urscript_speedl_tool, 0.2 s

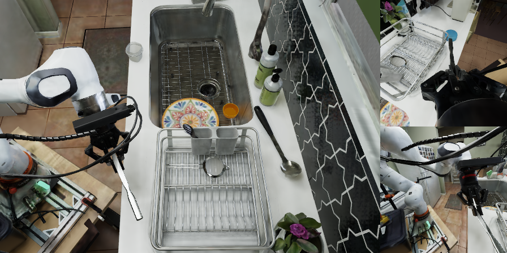R -203 783 328, 31 70 -64, -89 -2 -45, 17. Camera 965, 0 86 51, 100 0 0

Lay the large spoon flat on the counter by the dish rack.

speedl(in_tool([-0.034, 0.067, 0.114, -0.03, 0.07, 0.04]), a=5)
rq_move(255)
